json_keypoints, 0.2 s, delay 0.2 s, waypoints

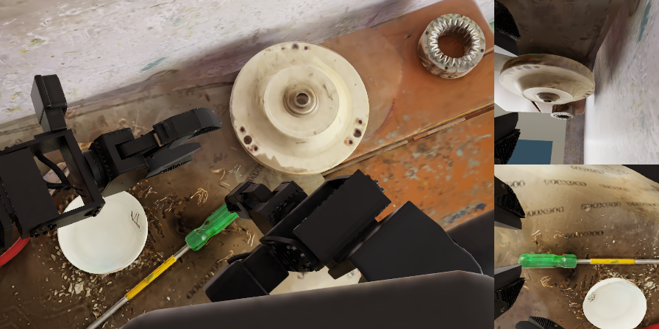R 230 -35 98, 17 24 -95, 91 32 24, 45. L 369 -23 99, 8 -88 -46, 3 -46 89, 67. Camera 153 6 891, 20 -8 -98, -36 -93 0
{"right": {"points": [209.3, -64.5, 212.3, 200.2, -45.6, 89.8, 259.2, -24.8, 105.6]}, "left": {"points": [359.8, 82.5, 154.5, 370.7, -43.6, 137.4, 367.8, -3.4, 60.3]}}

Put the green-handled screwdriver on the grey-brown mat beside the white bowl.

{"right": {"points": [210.3, -64.7, 211.7, 199.6, -46.4, 89.1, 259.2, -24.6, 104.6]}, "left": {"points": [356.6, 86.4, 152.9, 368.3, -40.3, 137.7, 364.6, 0.9, 57.8]}}
